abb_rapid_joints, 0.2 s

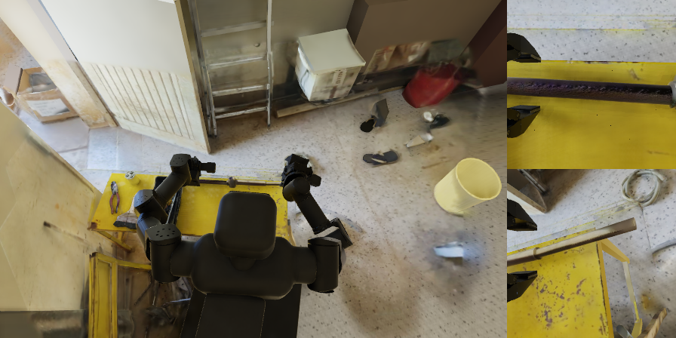R joints -20 -23 33 -102 -132 -46 -84, 491 -152 148, 23 28 -93, -97 18 -19, 46. L joints -42 35 -59 -59 -23 17 -67, 529 306 30, 7 -7 -99, -100 0 -7, 52. Camera -172 -31 1370, 51 2 -86, 6 -100 1
T_ROB_R: MoveAbsJ [-20.4,-22.6,32.6,-101.9,-131.5,-45.8,-83.7], vmax, fine, tool0;
T_ROB_R: g_MoveTo 46.2;
T_ROB_L: MoveAbsJ [-42.2,35.0,-58.6,-59.5,-23.0,17.2,-66.7], vmax, fine, tool0;
T_ROB_L: g_MoveTo 51.7;

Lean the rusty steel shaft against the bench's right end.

T_ROB_R: g_MoveTo 46.9;
T_ROB_L: MoveAbsJ [-42.2,34.2,-58.8,-57.3,-23.0,16.1,-66.1], vmax, fine, tool0;
T_ROB_L: g_MoveTo 50.2;
